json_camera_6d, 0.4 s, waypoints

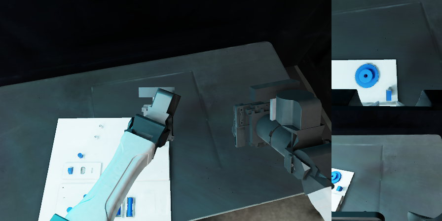R 209 46 625, -17 -32 93, 98 -18 11, 73. L -18 72 755, 3 -9 100, 100 -1 -3, 29. Camera 794, 1 -45 -89
{"right": {"position": [0.209, 0.046, 0.625], "rotation": [-0.135, -0.930, -0.342, 0.977, -0.183, 0.110], "gripper": 0.073}, "left": {"position": [-0.018, 0.072, 0.755], "rotation": [-0.010, -0.996, -0.091, 0.999, -0.007, -0.032], "gripper": 0.029}}

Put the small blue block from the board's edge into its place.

{"right": {"position": [0.209, 0.046, 0.625], "rotation": [-0.136, -0.931, -0.340, 0.977, -0.183, 0.110], "gripper": 0.073}, "left": {"position": [-0.018, 0.093, 0.778], "rotation": [0.007, -0.999, -0.031, 1.000, 0.007, -0.001], "gripper": 0.030}}
